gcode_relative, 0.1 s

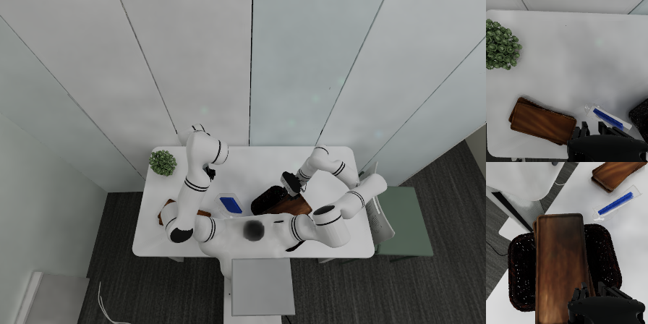R 214 -171 189, -13 24 -96, 87 49 0, 19. L 273 198 260, -9 0 -100, 1 -100 0, 18. Camera -186 23 1305, 46 1 -89, -1 -100 -2

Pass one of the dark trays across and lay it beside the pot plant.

T1 G91 G1 X-0.9 Y0.8 Z-2.7 A0.2 B0.4 C0.8 S17.9
